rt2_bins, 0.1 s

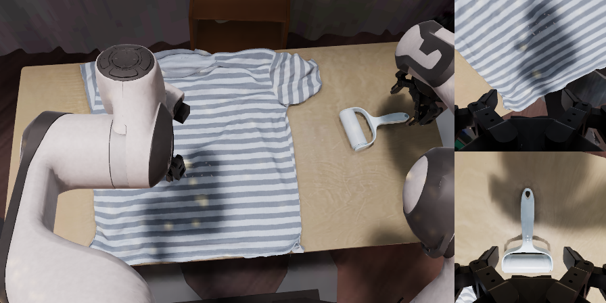R 536 -443 121, -4 15 -99, -98 -18 2, 85. L 389 173 275, -10 10 -99, -55 -83 -3, 85. Camera 152 43 1004, 33 -3 -94, -10 -100 0

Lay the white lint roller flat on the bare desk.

0 128 128 128 128 128 128 0 128 128 128 128 128 128 0
